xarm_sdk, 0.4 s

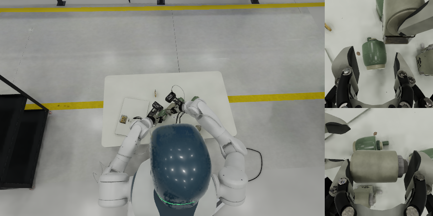R 507 -37 162, 37 54 -76, 76 -65 -9, 86. L 476 37 129, 63 -55 -55, -66 -75 -1, 60. Camera -5 60 1298, 41 -3 -91, -3 -100 2
right.set_servo_cartesian([507.3, -37.0, 162.5, -173.2, -40.1, 45.1])
right.set_gripper_position(575)
left.set_servo_cartesian([475.6, 36.5, 128.5, -178.8, -56.7, -42.3])
left.set_gripper_position(403)

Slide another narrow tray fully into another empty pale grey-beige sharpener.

right.set_servo_cartesian([503.1, -100.8, 160.3, -176.4, -39.9, 45.3])
right.set_gripper_position(302)
left.set_servo_cartesian([468.2, 92.1, 124.1, -178.8, -57.3, -37.0])
left.set_gripper_position(398)
